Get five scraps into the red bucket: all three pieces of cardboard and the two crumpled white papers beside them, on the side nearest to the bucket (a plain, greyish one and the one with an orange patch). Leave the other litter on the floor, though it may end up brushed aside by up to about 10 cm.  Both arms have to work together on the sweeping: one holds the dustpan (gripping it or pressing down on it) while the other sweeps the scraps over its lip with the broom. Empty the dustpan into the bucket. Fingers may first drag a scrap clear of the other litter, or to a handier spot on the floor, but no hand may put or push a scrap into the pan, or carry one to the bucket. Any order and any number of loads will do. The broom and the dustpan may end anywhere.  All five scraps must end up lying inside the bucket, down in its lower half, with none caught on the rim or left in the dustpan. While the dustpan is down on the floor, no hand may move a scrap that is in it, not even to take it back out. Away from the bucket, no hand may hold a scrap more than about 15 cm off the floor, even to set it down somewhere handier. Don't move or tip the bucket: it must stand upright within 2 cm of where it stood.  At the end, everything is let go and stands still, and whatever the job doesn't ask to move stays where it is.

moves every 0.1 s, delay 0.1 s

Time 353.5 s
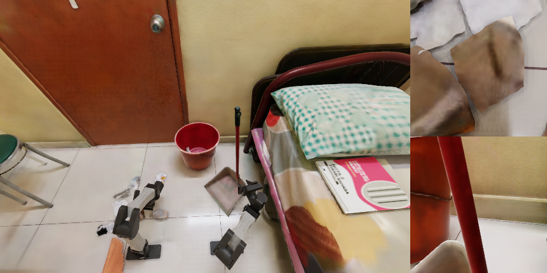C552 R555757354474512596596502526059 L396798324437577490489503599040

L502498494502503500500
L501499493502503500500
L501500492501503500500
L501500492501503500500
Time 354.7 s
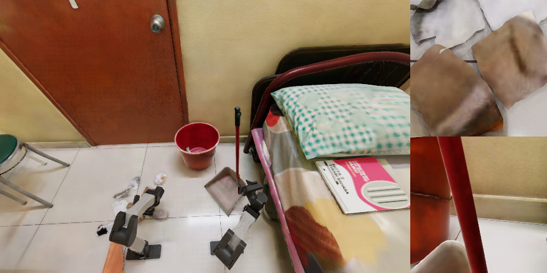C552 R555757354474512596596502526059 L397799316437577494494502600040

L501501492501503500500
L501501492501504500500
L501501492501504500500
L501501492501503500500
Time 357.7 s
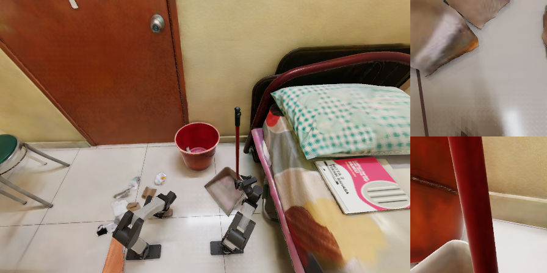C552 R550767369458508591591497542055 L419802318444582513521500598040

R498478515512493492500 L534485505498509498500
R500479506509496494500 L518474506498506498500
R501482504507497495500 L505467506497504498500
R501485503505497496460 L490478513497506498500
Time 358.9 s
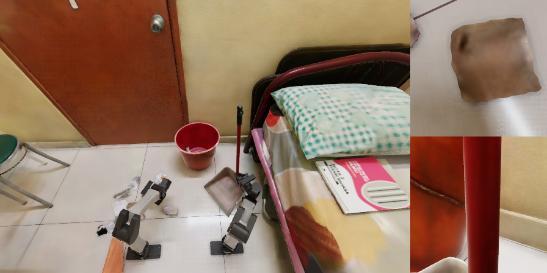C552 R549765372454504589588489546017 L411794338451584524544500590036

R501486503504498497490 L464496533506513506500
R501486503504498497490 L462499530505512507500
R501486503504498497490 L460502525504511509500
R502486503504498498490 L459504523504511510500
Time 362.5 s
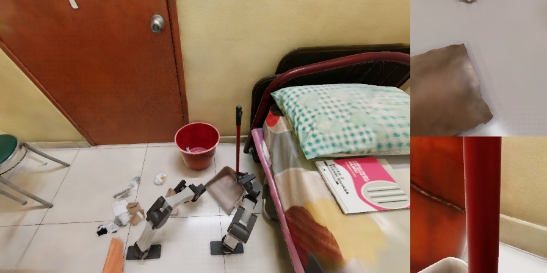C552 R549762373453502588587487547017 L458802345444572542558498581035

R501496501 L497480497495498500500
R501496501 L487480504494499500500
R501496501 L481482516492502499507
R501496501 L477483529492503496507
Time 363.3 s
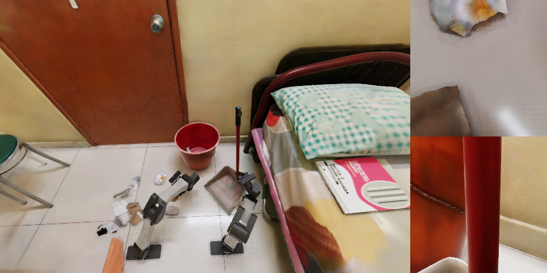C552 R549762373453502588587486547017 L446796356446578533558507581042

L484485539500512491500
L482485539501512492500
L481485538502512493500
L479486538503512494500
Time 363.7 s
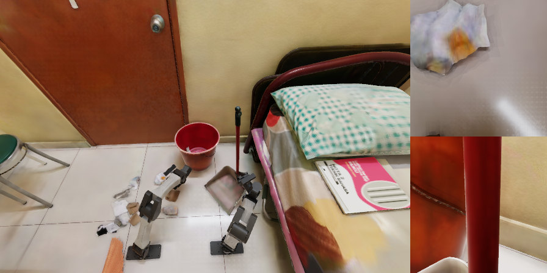C552 R549762373453502588587486547017 L437795367452581534564506576042

L477487538505513495500
L477488538505513496500
L474489536506512497500
L472491533506512498500
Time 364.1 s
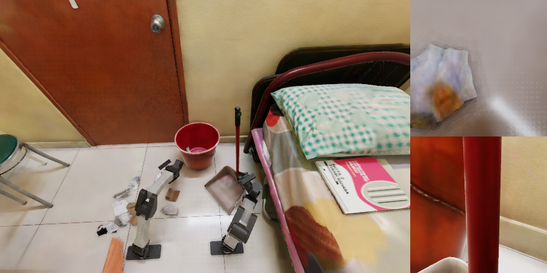C552 R549762373453502588587486547017 L427795377458582539570502571042

L471493531506512499500
L468495528505512501500
L467495528506512501500
L467496528506512502500
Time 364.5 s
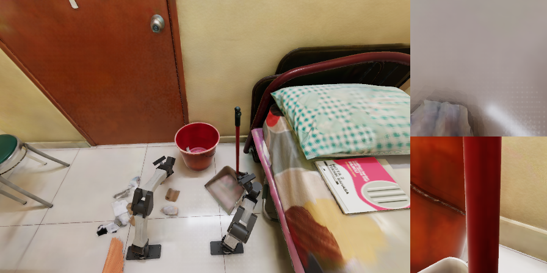C552 R549762373453502588587486547017 L416795385460580545576501565042

L468497525506511502500
L472497521506510503500
L478498517505509503500
L483498514504508502500
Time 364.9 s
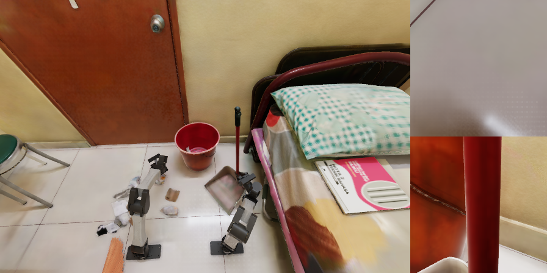C552 R549762373453502588587486547017 L405796391461577551580500560042

L487497513503507502500
L488498511503506501500
L491500507502505501500
L493502505501504501500
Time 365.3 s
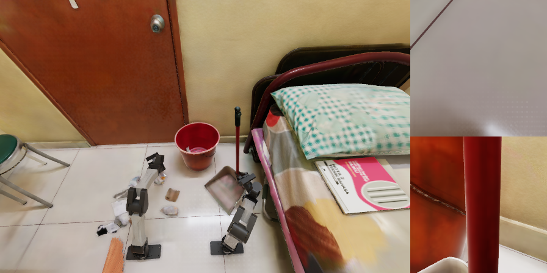C552 R549762373453502588587486547017 L401795394462574555582500557042

L493503504501504501500
L492504503501503501500
L490504503501503500500
L490504503
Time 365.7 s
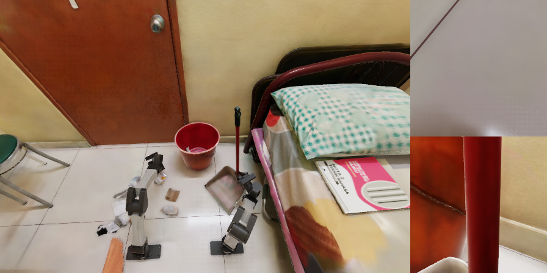C552 R549761373453501588587486547017 L399795395462573557583501555042

L493503503
L496503502
L499503501
L500504500
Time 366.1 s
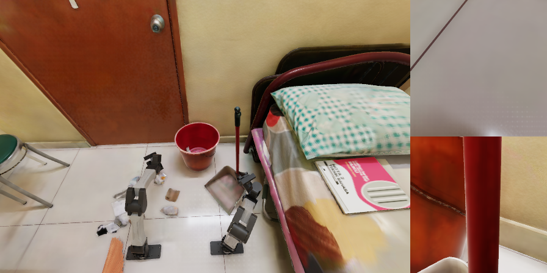C552 R549761373453501588587485547017 L398795396462573557584500555042

L500504500
L500504500
L499504500
L500504500
L499504500
L500504500
L499504500
L499504500
L499504500
L500504500
L499504500
L499504499
L499504499
L499504499
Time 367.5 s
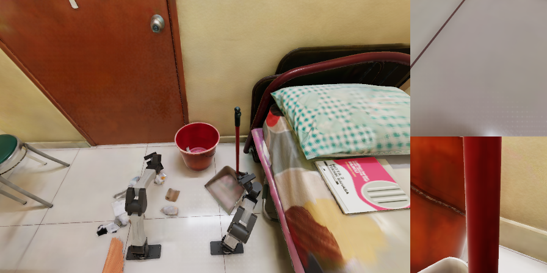C552 R549761373453501588587485547017 L398795396463573558584500554042

L499504499
L499504499
L498504499
L498504499
L499503499
L500503499
L500503499
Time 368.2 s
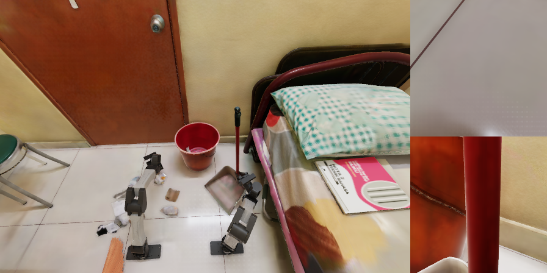C552 R549761373453501588587485547017 L398795396463573558584500554042

L500503499
L500502499
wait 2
L502495502499505501500
L504488504499509501500
L507494508500515500500
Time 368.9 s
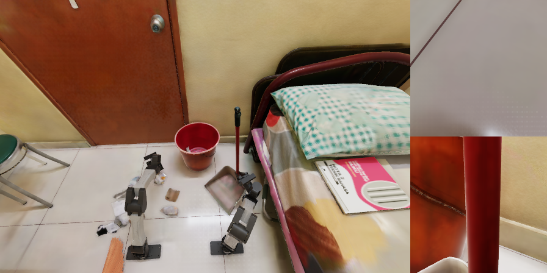C552 R549761373453501588587485547017 L398796396465573558586501551042

L509500512501519500500
L507510512502516500500
L506522509502512500500
L504528505500507500500
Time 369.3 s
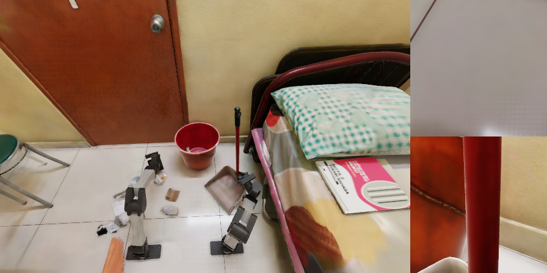C552 R549761373453501588587485547017 L400797399474573564593500538042

L503530503499504500500
L501526503
L500521503
L500521500
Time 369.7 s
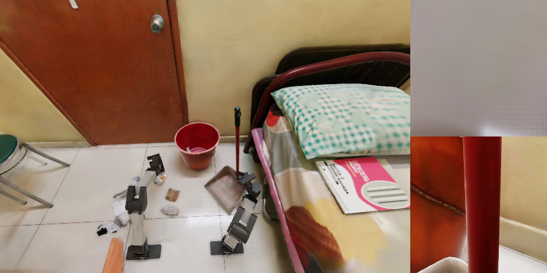C552 R549761373453501588587485547017 L401803399477572565594499534042

L500526496497501500500
L501530488494500500500
L502533482492499500500
L505533468491496500500
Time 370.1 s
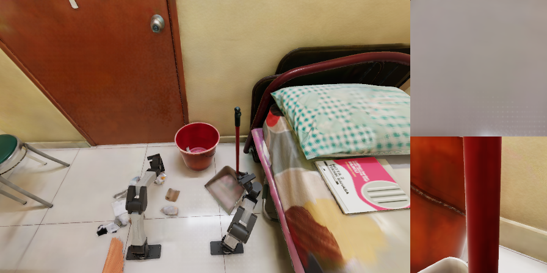C552 R549761373453501588587485547017 L401803400476571567594499534042

L509532455491493500500
L511531441489491499500
L513531430485489499500
L515530426484488499500
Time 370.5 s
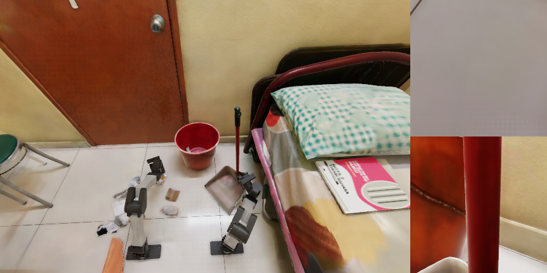C552 R549761373453501588587485547017 L403803394473566570592496539042

L514529425484487500500
L513528424484486500500
L511527424484486500500
L512526426485486500500
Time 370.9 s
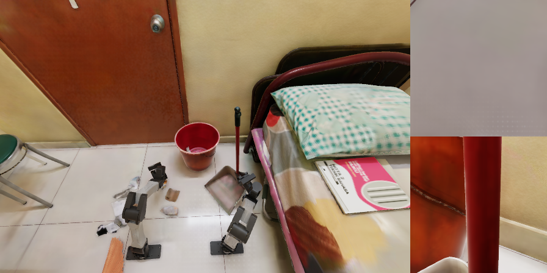C552 R549761373453501588587485547017 L408803380467567567587495549042

L513525427485486501500
L517523429485486501500
L520523430485486501500
L522521432486486501500
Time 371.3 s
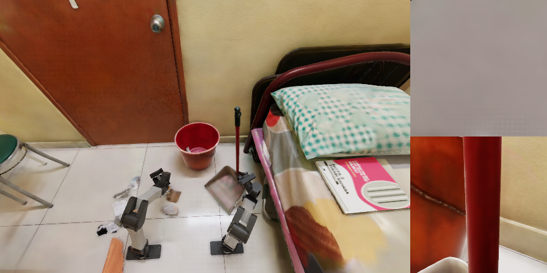C552 R549761373453501588587485547017 L415803368459567562581495559041

L523519432486486500500
L516503442487488500500
L509488451488490500500
L497473464490491500500
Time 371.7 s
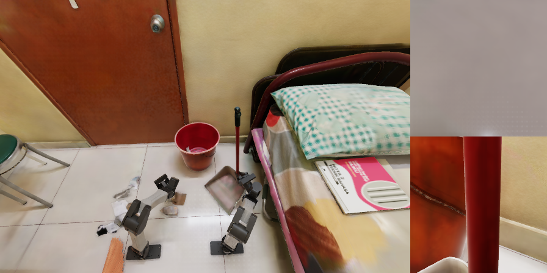C552 R549761373453501588587485547017 L422803355453570554575499567041

L490458481495491500500
L478461492500487499500
L467473494501483498500
L455488490500479499500
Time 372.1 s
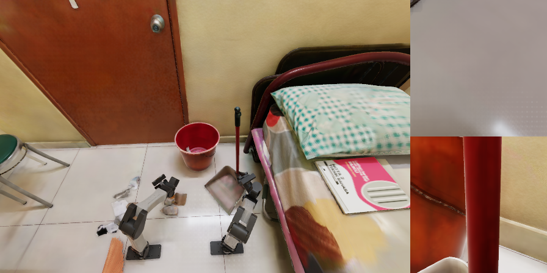C552 R549761373453501588587485547017 L418794351449572546567500574041

L452496487498478500500
L456495485499478500494
L457493484500479500494
L458492482501478500500
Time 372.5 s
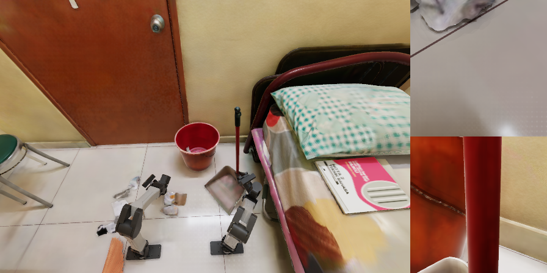C552 R549761373453501588587485547017 L405795348441574533551502586035

L457490480501478500500
L458490478502477501500
L458491476501477501500
L459493474501477502500
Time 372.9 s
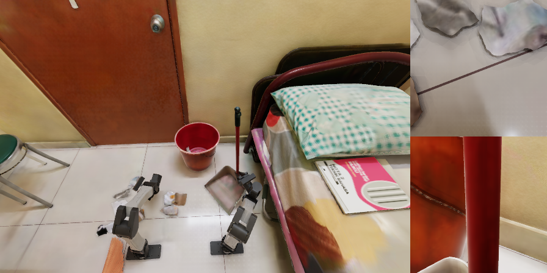C552 R549761373453501588587485547017 L390794343436575517527502596035

L460495472501477502500
L461496470501477503500
L463497470501477503500
L464497469501477503500
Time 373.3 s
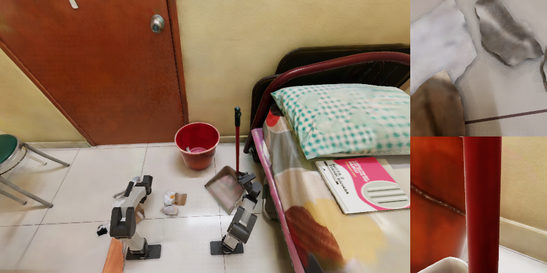C552 R549761373453501588587485547017 L377796334434575500503503600035

L465498468501477503500
L471503471502480504500
L477507475502483504500
L487511486502490504500
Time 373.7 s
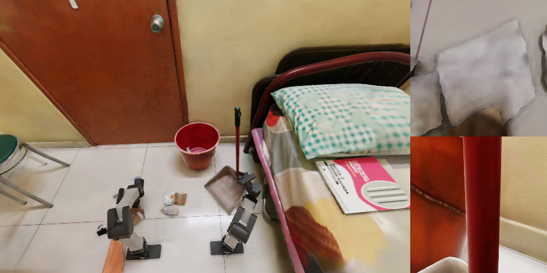C552 R549761373453501588587485547017 L368799324435575484481505598035

L492512497503494504500
L495513504504497503500
L497514505503498503500
L506515507502500500500
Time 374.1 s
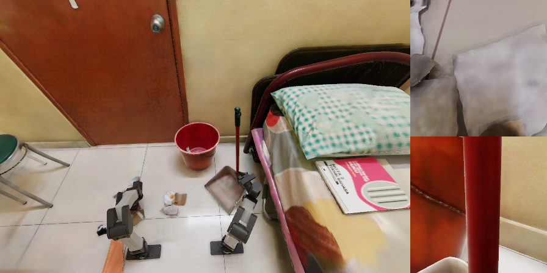C552 R549761373453501588587485547017 L367801323434573483478503597035

L515517509502501497500
L527517515502503497500
L539516521502504496500
L551516527503506493500
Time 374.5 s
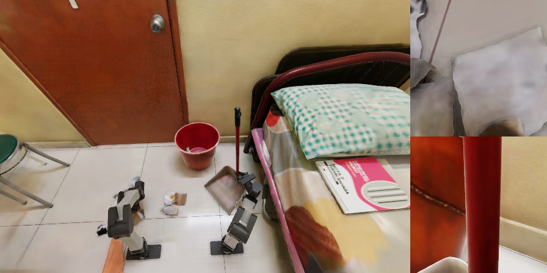C552 R549761373453501588587485547017 L368801324428568484481502598035

L558516529503506490500
L558516526503505489500
L556514524502504489500
L556514522501504490500
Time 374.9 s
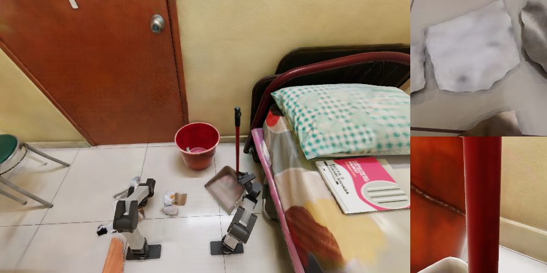C552 R549761373453501588587485547017 L381802333427568493491500600035

L557515522500504490500
L558515521500504490500
L558515520500504489500
L554510518500504490500
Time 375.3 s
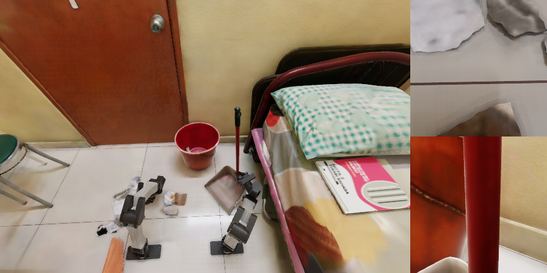C552 R549761373453501588587485547017 L392802340426567498498500600035

L549506515500503490500
L537505510500501491500
L522485502498499494500
L510465497497499497500
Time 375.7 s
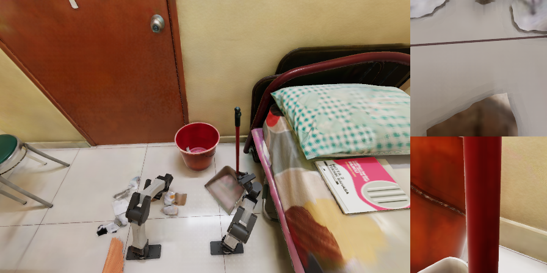C552 R549761373453501588587485547017 L403802345430571503503499600035

L505467497
L503475497
L502484495
L502488497
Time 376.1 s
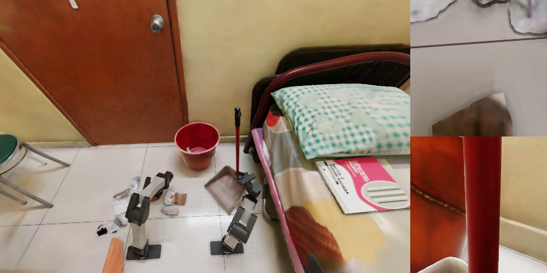C552 R549761373453501588587485547017 L404796345431572500502503600035

L503488500
L504488501
L504489502503499499500
L504489503503499499500
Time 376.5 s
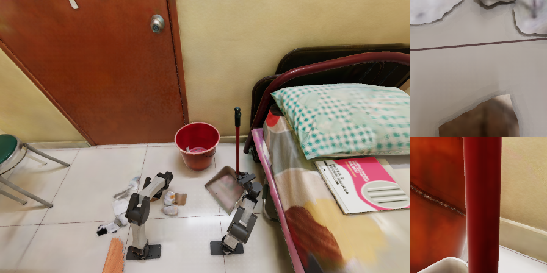C552 R549761373453501588587485547017 L404796344431572499502504600035

L504489503503499499500
L504489503503500499500
L504489503503500499500
L504489504503500499500
L504489504503500499500
L504489504504500499500
L504489504503500499500
L504489504503500499500
L504489503503500499500
L504489504504500499500
L504489504503500499500
L504489503503500499500
L504489504503500499500
L504489503503500499500
L504489504503500499500
L504489504504500499500
L504489504503500499500
L498487499503500499500
L493485495503501498500
L483483485503502498500
L474483478503503497500
L470485474503504497500
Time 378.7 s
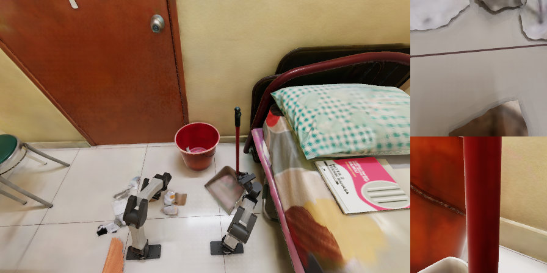C552 R549761373453501588587485547017 L400794339432573499503504600035

L471487475503505498500
L475491475503507498500
L476494476503507499500
L477497474502507500500
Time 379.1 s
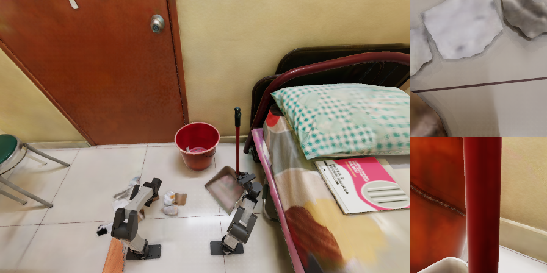C552 R549761373453501588587485547017 L391792329433574501505504600035

L477498473502507500500
L479501472503507501500
L479503472503507502500
R500496501 L481506473502507502500
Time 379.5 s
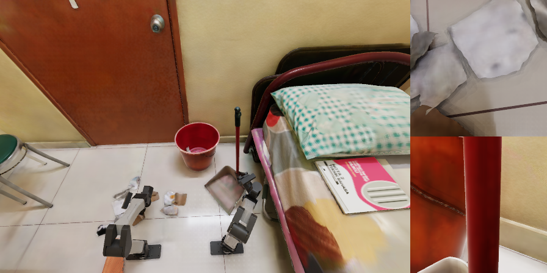C552 R549761373453501588587485547017 L382794315434575505510503599035

R501492501 L482508474502507503500
R502487502 L488514484502506503500
R503481502 L493519494502505502500
R503478502 L497519504502503502500
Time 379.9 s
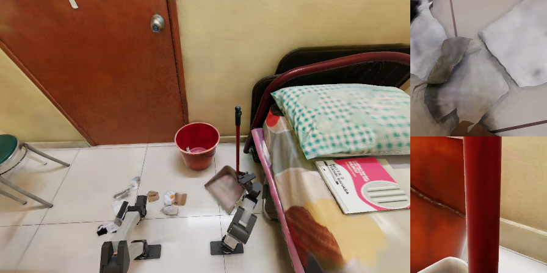C552 R549759374453501588587485547017 L378799305433574507515504599035

R503479502501500501490 L498516508503502501500
R501482500 L506511512504501499500
R500485498499501502490 L515513511503501496500
R495486492499505502490 L528512516503500494500
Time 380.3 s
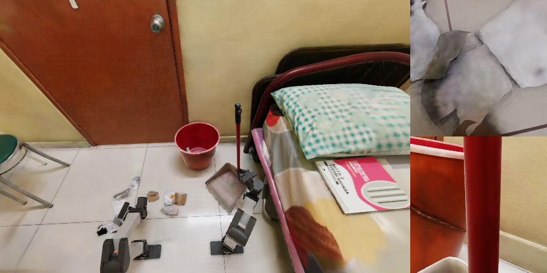C552 R550753374453500588587483547017 L377801306431571509516504599035

R492484488500508502490 L541511523504498493500
R486488482500512502490 L552511528504498490500
R481498478498515503490 L553508525504495490500
R480507477496517505490 L554510520503494489500
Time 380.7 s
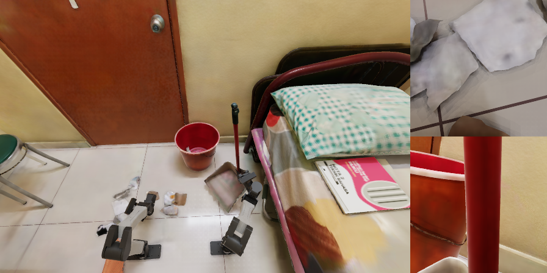C552 R545744369460496591590479539017 L386802315428568512519503598035

R484511478495519506490 L553510517502493489500
R488512478495521506490 L548504514501493490500
R490513478495522506490 L545498511500493491500
R491515480494522506490 L529484504499493492500
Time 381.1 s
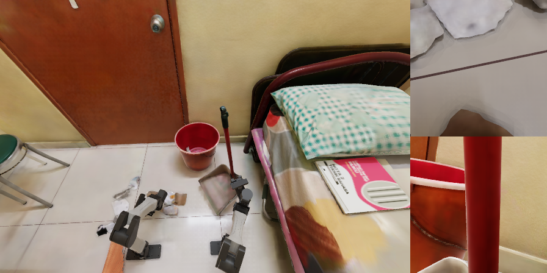C552 R537743362471494595594481528017 L397802321429569512517501599035

R492518482494521506490 L512470497498494496500
R499521487493519505490 L498466492498495499500
R498524485493520505490 L483465490498493500511
R495525483493521504490 L472467490499491500511
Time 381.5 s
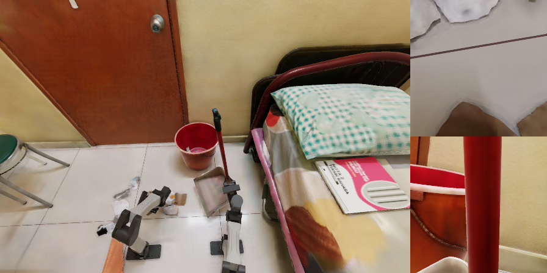C552 R529742355485494599598483514017 L402796322432573508512500599041

R489525478494522504490 L464469489500489499513
R490522477494523503490 L463470488500491499507
R496522477494526502490 L465470486500492499512
R499522477494528501490 L466471485500492499506
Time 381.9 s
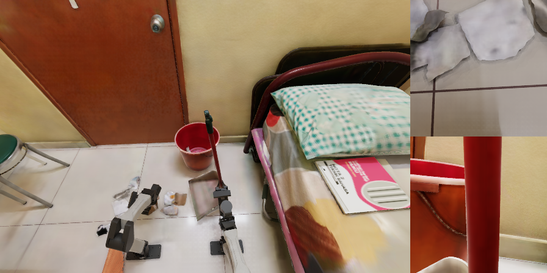C552 R517745348495496600599486504017 L389788318432574499498500600057

R509521484494524500490 L468472482500493500500
R519517491495520499490 L469472481500493500500
R525513497497517499490 L470472478500493500500
R517512499497511499490 L470472476500493500500
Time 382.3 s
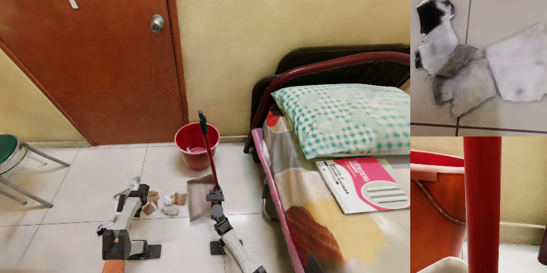C552 R517748344510499599598486490017 L378782312434574491486500599060

R510512500498506499490 L472473473500492501500
R506512500498504499490 L474473471500493501500
R504512501497503498490 L476473469499493501500
R504510501498503499490 L477473467499492502500
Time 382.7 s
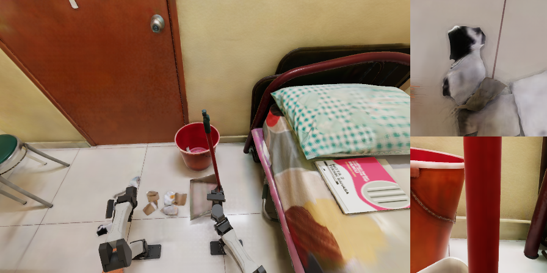C552 R518749343514499599598486486017 L369776303435575484474499597060

R503509501498502499490 L480474465499492502500
R503509501498502499490 L482474463499492502500
R503510501498502499490 L485474460498492502500
R503510501498502498490 L487475459498492502500
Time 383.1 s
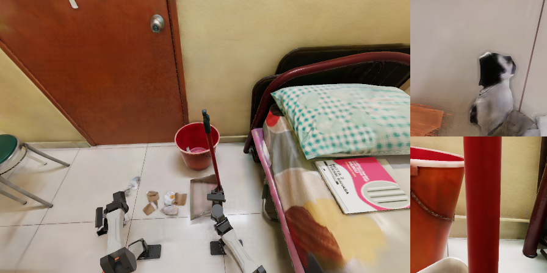C552 R518749343514500599598486486017 L362770291437574476462498593060

R503511501497502498490 L491476458498492503500
R503511501497502498490 L494476457497492503500
R503512501497502498490 L498477456497492503500
R503512501497502498490 L500477455496492503500
